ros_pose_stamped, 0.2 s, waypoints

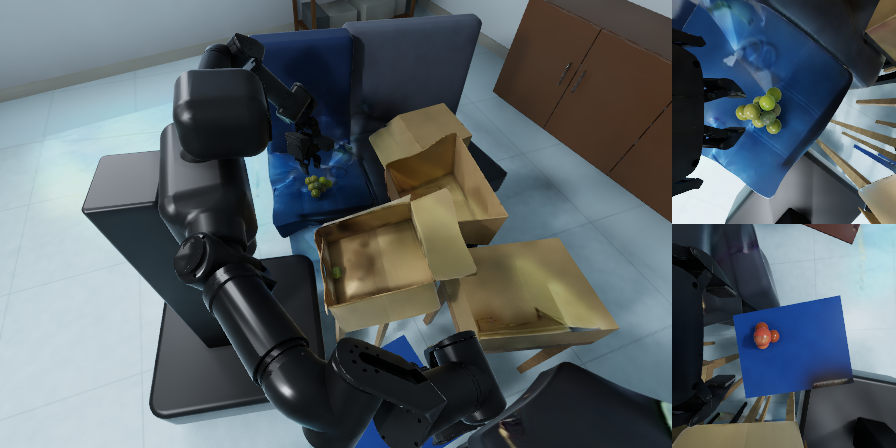R 352 -483 215, 0 0 -100, -3 100 0, 105. L 303 475 92, 2 -20 -98, -86 -51 9, 49. Camera 110 -566 1126, 17 57 -80, 96 -28 0
right_pose: {position: {x: 0.3518, y: -0.4834, z: 0.2153}, orientation: {x: 0.013, y: -1.000, z: -0.001, w: 0.002}}
right_gripper: {position: 0.1046}
left_pose: {position: {x: 0.3033, y: 0.4753, z: 0.0922}, orientation: {x: 0.866, y: -0.490, z: 0.057, w: 0.084}}
left_gripper: {position: 0.0489}

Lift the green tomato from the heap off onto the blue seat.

right_pose: {position: {x: 0.3520, y: -0.4834, z: 0.2153}, orientation: {x: 0.013, y: -1.000, z: -0.001, w: 0.002}}
left_pose: {position: {x: 0.3048, y: 0.4770, z: 0.0924}, orientation: {x: 0.868, y: -0.486, z: 0.057, w: 0.083}}
left_gripper: {position: 0.0499}
